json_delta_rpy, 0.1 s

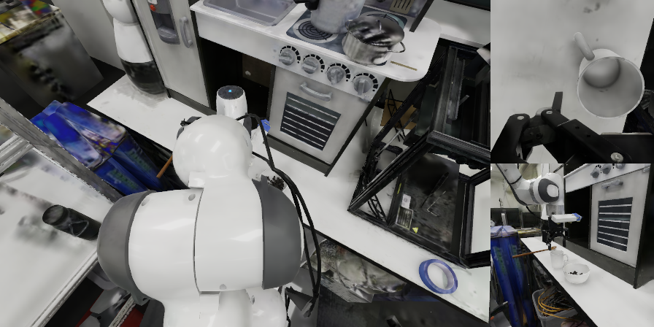R 481 125 101, 2 0 -100, -99 15 -2, 85. Camera 30 -37 857, 50 14 -86, 26 -97 0

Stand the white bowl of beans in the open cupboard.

{"arm": {"position": {"x": -4.0, "y": -6.5, "z": -0.5}, "rotation": {"roll": -0.4, "pitch": -1.1, "yaw": -3.7}, "grip": 0.50}}
